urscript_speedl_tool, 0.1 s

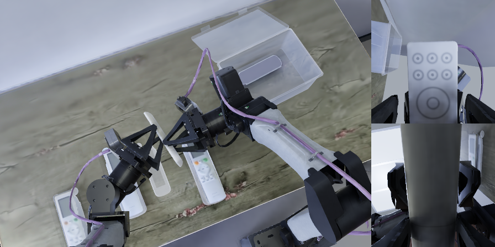R -31 819 224, -90 18 -41, 23 97 -7, 42. L -68 830 248, 59 -7 80, -20 -98 7, 61. Camera 1047, 0 95 32, 100 0 0

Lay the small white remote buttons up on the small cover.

speedl(in_tool([0.000, 0.000, 0.000, 0.00, 0.00, 0.00]), a=5) # right
rq_move(143) # right
speedl(in_tool([0.000, 0.000, 0.000, 0.00, 0.00, 0.00]), a=5) # left
rq_move(84) # left
